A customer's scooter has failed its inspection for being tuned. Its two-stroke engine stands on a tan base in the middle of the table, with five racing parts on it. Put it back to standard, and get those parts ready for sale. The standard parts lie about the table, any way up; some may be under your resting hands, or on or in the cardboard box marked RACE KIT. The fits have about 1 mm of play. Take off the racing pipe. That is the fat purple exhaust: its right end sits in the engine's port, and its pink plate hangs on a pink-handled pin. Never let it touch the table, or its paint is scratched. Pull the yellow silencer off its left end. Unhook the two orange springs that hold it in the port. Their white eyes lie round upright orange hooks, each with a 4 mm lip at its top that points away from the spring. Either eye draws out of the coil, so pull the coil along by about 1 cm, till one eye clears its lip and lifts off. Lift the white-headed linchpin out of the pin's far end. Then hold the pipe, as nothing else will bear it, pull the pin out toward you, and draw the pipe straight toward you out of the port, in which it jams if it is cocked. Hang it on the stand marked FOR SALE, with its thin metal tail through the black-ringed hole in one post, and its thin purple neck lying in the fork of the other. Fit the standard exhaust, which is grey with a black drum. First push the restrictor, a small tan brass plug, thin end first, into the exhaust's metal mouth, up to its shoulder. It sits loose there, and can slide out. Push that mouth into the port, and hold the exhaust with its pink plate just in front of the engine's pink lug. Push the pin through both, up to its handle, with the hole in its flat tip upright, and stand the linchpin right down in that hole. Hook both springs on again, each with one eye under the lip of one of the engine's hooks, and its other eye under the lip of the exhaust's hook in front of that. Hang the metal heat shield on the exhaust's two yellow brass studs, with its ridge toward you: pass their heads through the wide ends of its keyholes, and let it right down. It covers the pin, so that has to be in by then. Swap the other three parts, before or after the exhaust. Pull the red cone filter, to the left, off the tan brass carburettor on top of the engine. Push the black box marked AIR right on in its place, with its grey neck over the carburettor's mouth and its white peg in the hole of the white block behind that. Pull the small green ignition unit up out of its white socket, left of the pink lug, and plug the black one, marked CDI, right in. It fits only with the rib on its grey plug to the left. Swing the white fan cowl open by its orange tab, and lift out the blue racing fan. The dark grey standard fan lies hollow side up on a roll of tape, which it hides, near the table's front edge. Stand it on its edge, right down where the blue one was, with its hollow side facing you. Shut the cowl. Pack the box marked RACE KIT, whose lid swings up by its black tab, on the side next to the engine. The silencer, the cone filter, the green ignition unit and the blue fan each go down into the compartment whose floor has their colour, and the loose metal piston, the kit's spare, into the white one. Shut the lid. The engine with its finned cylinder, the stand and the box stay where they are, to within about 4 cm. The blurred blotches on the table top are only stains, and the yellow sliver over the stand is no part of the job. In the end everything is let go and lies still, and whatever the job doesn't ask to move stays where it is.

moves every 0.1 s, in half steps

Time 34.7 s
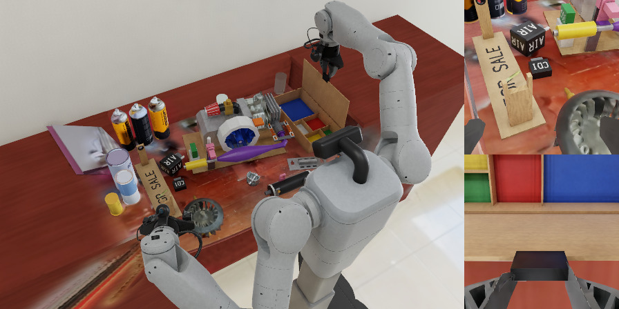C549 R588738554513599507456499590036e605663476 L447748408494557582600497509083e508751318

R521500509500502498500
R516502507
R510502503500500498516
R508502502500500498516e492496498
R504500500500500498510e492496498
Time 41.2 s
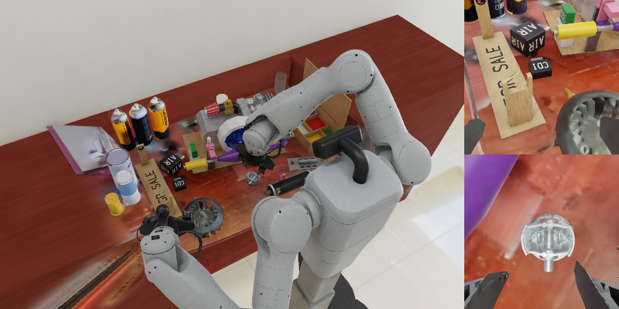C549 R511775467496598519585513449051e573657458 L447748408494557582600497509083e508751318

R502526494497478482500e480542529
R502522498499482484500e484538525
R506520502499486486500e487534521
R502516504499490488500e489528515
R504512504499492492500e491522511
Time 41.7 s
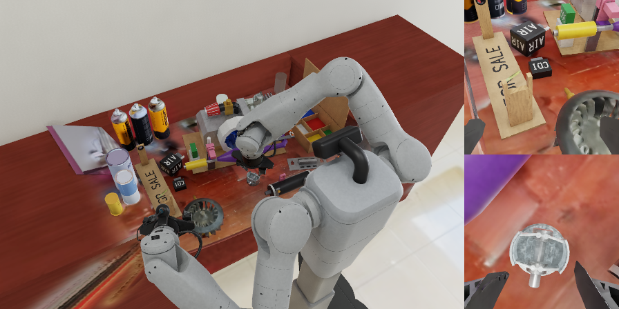C549 R512779468506598520593502462051e570665463 L447748408494557582600497509083e508751318

R500508500500496496500e496512508
R502504498e498506504
hold
hold
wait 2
R502512502498500500509
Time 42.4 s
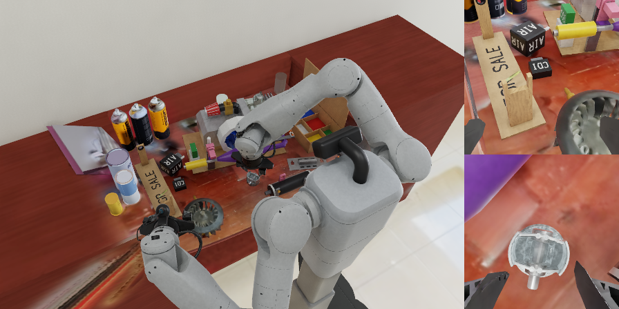C549 R512780468507598520593501463053e569667464 L447748408494557582600497509083e508751318

R502524506498500500509
R502520506498502500505
R502520506
R501526508
R504522506
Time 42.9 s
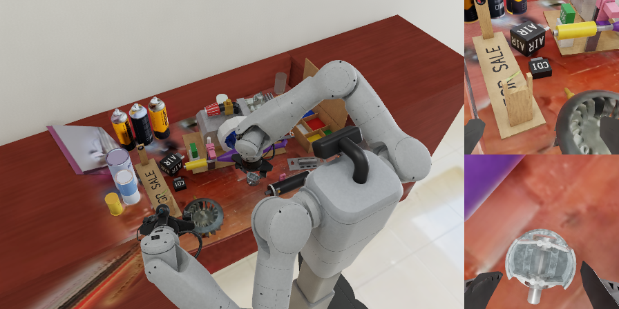C549 R513786469507598519593500462060e568670465 L447748408494557582600497509083e508751318

R504522504
R502526506
R504526506
R502516504
R500510504e501516510
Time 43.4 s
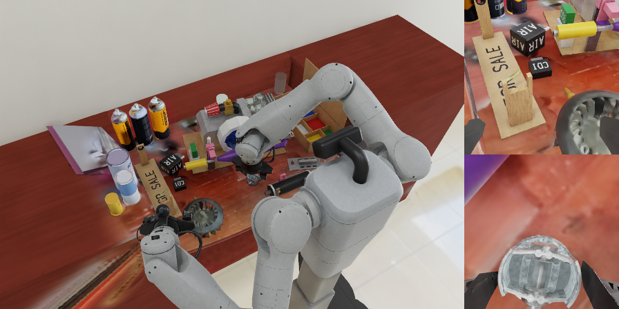C549 R513790470507598519593500463060e567673467 L447748408494557582600497509083e508751318

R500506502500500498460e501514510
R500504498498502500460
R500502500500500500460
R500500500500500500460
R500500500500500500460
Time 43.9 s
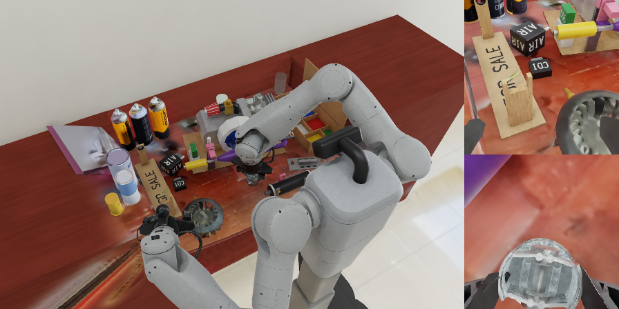C549 R513791470508598519593500462050e568674468 L447748408494557582600497509083e508751318

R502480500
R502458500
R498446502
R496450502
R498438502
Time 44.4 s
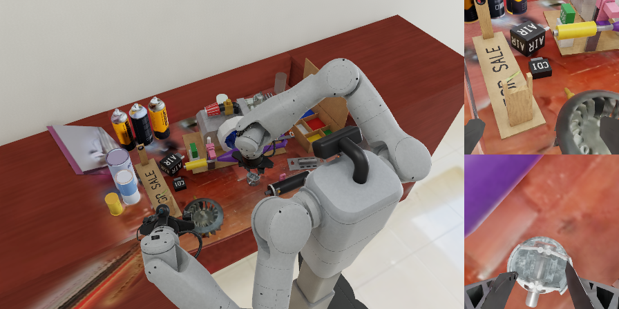C549 R514781470508598519593499462029e571669466 L447748408494557582600497509083e508751318

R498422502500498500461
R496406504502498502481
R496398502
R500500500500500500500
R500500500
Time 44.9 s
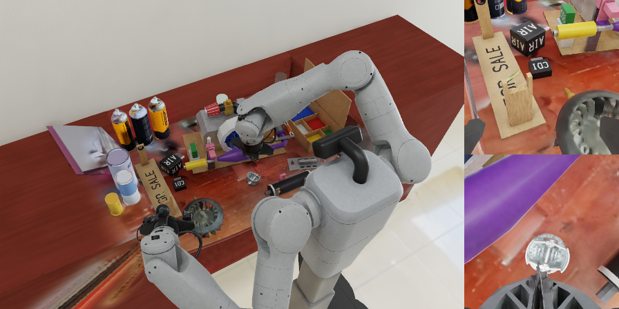C549 R513767470508598519593500463000e575661463 L447748408494557582600497509083e508751318

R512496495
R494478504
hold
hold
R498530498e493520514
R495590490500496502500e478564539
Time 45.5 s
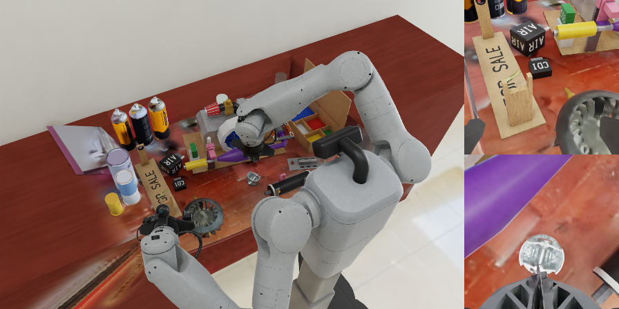C549 R513769471507598520593501464000e575662464 L447748408494557582600497509083e508751318

R495608480500494502500e473578542
R503564476e485546523
R499516490
hold
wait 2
R500500500500500500540
